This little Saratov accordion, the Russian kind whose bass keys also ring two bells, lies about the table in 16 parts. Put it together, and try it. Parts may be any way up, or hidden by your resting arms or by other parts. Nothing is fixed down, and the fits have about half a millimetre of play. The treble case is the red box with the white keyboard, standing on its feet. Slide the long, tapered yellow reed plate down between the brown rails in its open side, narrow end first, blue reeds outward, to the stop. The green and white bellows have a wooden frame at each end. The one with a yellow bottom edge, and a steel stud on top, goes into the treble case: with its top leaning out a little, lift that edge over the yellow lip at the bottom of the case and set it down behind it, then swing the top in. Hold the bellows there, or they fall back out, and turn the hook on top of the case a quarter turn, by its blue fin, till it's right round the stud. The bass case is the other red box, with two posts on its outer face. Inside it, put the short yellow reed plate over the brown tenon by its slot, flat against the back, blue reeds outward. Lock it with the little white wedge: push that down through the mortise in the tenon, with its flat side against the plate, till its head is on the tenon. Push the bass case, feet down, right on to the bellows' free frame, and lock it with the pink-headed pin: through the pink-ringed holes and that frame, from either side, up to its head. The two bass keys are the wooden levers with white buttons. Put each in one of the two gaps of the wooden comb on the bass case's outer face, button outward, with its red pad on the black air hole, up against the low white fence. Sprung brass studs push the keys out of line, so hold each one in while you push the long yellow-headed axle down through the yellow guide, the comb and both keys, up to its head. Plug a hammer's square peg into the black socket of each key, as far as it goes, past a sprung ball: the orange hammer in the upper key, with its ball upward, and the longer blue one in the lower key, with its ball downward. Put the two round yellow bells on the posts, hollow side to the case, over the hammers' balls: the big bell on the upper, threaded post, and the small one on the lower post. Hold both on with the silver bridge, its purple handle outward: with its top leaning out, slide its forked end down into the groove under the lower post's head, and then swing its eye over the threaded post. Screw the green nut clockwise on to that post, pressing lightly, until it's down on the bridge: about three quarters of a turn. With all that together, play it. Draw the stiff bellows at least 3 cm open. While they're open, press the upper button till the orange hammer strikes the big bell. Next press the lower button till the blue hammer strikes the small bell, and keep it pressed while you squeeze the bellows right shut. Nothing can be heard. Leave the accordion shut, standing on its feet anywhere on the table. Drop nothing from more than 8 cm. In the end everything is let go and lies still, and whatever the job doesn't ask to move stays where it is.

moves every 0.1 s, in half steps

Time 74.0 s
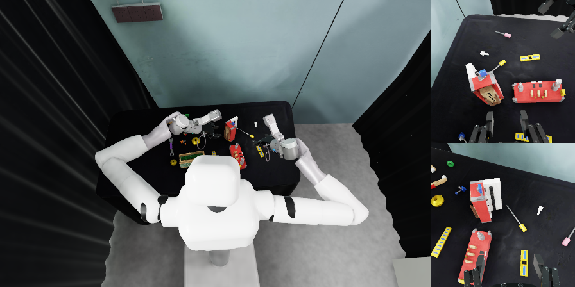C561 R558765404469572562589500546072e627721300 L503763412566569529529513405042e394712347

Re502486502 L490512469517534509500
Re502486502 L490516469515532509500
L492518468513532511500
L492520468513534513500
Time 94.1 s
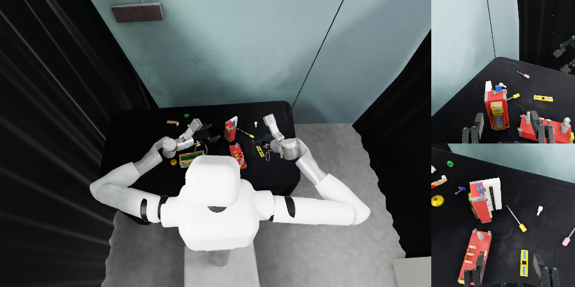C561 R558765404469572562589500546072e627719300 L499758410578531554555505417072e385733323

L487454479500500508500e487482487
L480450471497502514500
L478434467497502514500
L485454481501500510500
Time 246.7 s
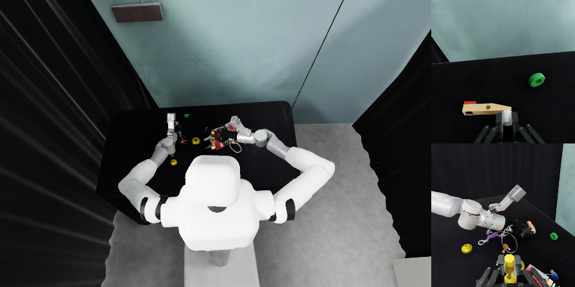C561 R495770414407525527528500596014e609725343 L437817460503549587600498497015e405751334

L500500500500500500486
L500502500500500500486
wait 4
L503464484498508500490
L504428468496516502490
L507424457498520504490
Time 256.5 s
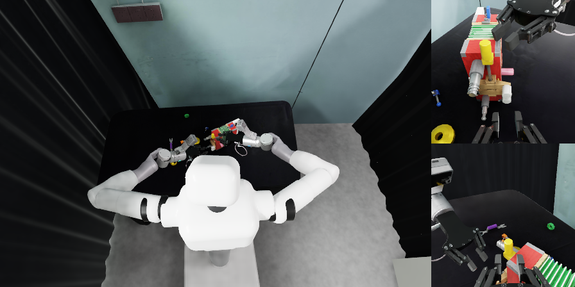C561 R503775412407526527529501596022e612725339 L483795401575550543550498414027e383734317

R500494500 L429478486496488506500
R502494500 L443472511494484508500
R502494500 L454466539494482508500
R502496502 L465458550496484506500
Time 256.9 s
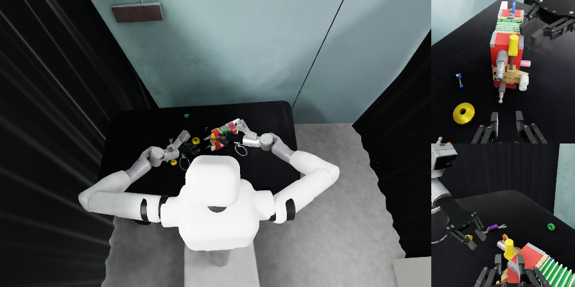C561 R503775412407525527528501596022e612725339 L473790404567557548560497420029e380729313

R500496502 L480468561496484506500
L496476570498484506500
L509476576498486504500
L515486575498486504500
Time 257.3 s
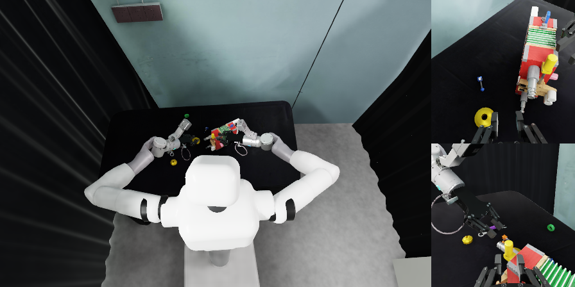C561 R503774412407525527528501596022e612725339 L471786417558561553569497428029e383732320

L519494577498486504500
L522500573498488504500
L522508571498488504500
L524518567498488502500e551538547
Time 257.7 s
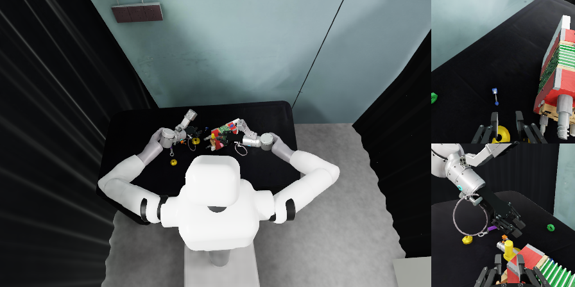C561 R503774412407525527528501596022e612725339 L475788430552564557575499434029e390737330

L526526563498488502500e555538545
L523542553496486502500
L521552543496488504500
L518552535498490504500
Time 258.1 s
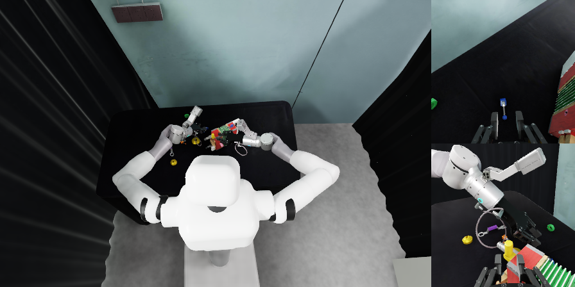C561 R503774412407525527528501596022e612725339 L479797442544566560581500441029e401744339

L511536523498492502500
L509532513
L507532510500496500500
L506532508
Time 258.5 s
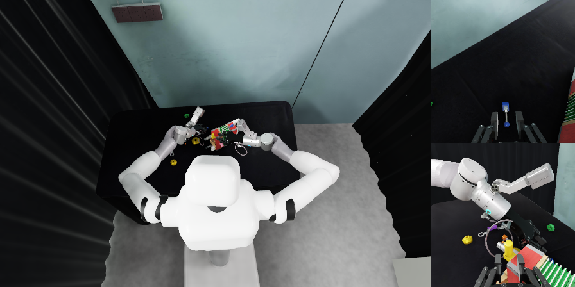C561 R503774412407525527528501596022e612725339 L481803445542567562583500444029e406747341

L504526506
L502520506498498502500
L502518504
L504516504
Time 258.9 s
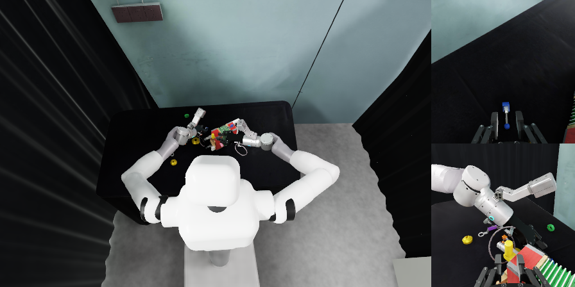C561 R503774412407525527528501596022e612725339 L482807446540568562584500445029e409748342

L502516504
L504516504
L502512502
L502506500
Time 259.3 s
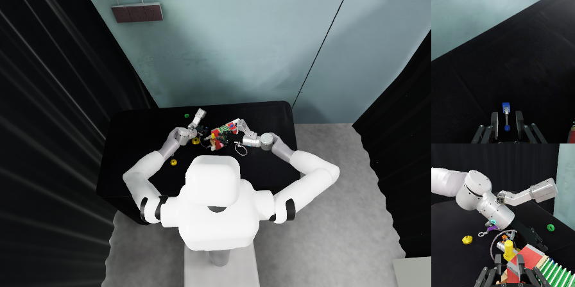C561 R503774412407525527528501596022e612725339 L482809447540568562584500445029e410749343

hold
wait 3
L504514508500498500500
L509526515
L509524512
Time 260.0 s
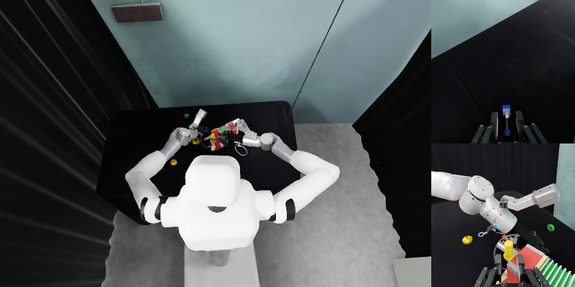C561 R503774412407525527528501596022e612725339 L483813449540568562584500446029e412749344

L507518512
L507512514
L507510512
L505506510
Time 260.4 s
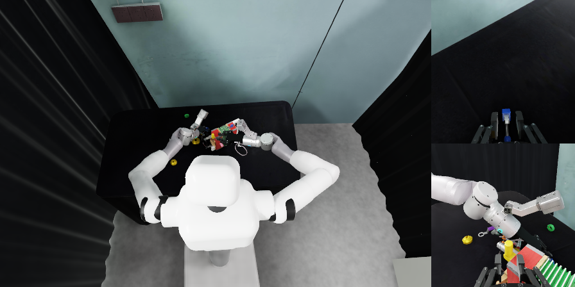C561 R503774412407525527528501596022e612725339 L485816450540568562584500446029e416750345

L505506512
L507506512
L505506510
L502502506500498500486
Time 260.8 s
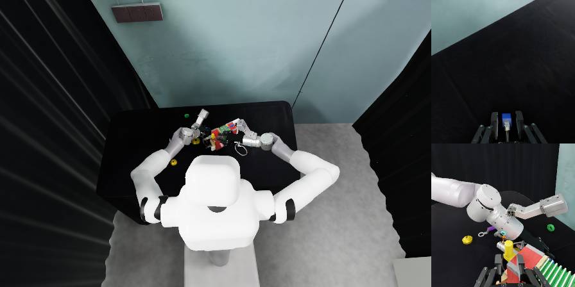C561 R503774412407525527528501596022e612725339 L486817452540568562584500446029e418750346

L500500502500498500486
L500498500500500500491
hold
hold
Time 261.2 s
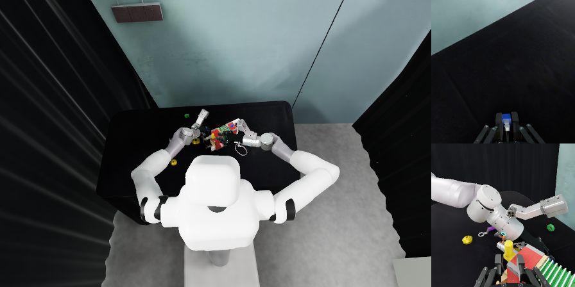C561 R503774412407525527528501596022e612725339 L486817452539568562584500446016e418750346

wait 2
L498500502
L498502502
L498502502500500500485
L500502500500500500485
L500500500500500500488
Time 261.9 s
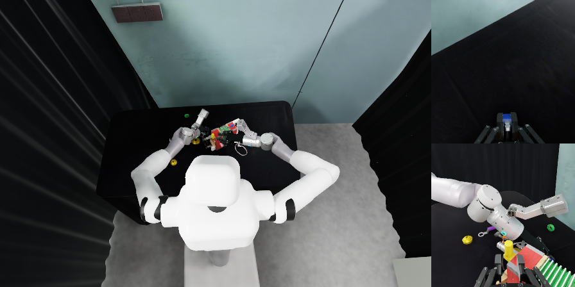C561 R503774412407525527528501596022e613724338 L486817452539568562584500446013e418750346

L500500500500500500489
L500500500500500500489
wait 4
R525494482 L498480498
R548488467 L494458494
R562488460 L490444497502498498490
R538496472 L492464498
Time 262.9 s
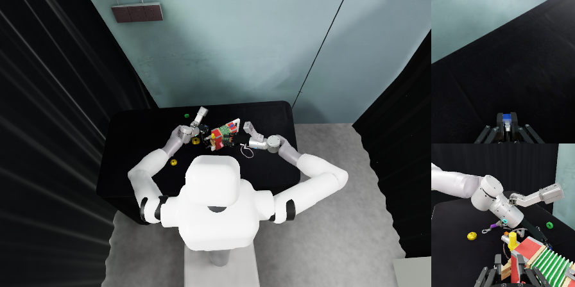C561 R511771407407525528529500596022e618721332 L485810451539567562585500447013e414749345

R538498470 L481466487498498496490
R548492459 L468456474496496494490
R562492456 L456444473498494494490
R540496472 L473466480
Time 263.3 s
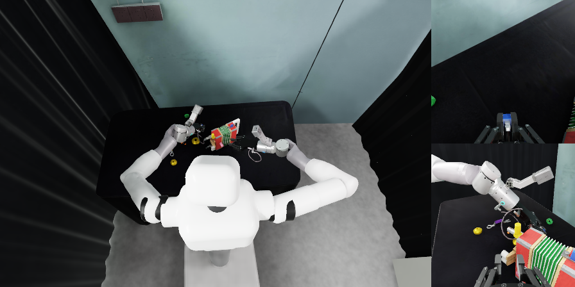C561 R520769400407525528529500596022e623716323 L479801447540567562586496449013e407747341

R538496470 L477464477500498496490
R546490459 L476454467496496494490
R557490455 L466444466498496494490
R536496470 L479462477
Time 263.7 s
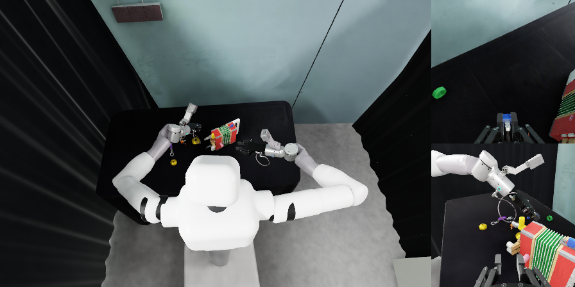C561 R529767394407525528528500596022e626711315 L474792442541567562587491451013e400745336

R525498480506510498500 L480466475498496496490
R521496479514516497500 L482454465496494492490
R526498472514516497500 L476442463498494492490
R517500479506510498500 L482464475
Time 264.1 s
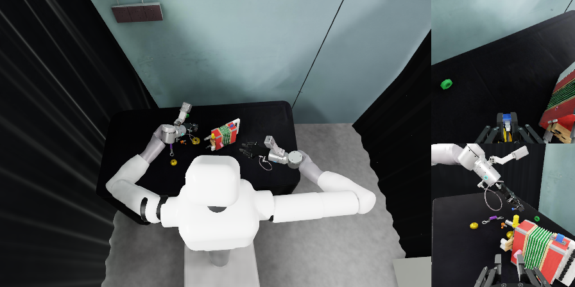C561 R534765390411523539537491592022e628707307 L470783435542566562588486455013e395743331

R517500481508510498500 L488464473498498496490
R521498481514514497500 L490452461496496494490
R525500474514518497500 L488440459498494492490
R515502481508510498500 L492462474
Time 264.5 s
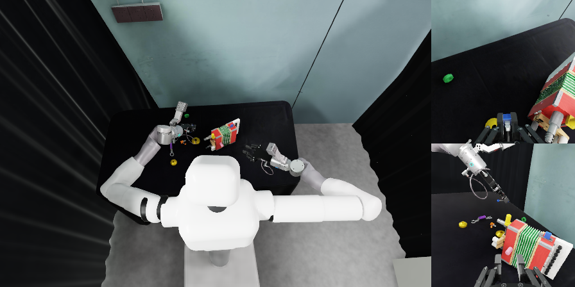C561 R538764387416521549546481587022e628703300 L469774429543566561589481458013e391742326

R513500481506510500500 L494464472498496496490
R517496483512514499500 L500454460494494494490
R521498475514516497500 L501442456496494492490
R513502481508510498500 L500462472
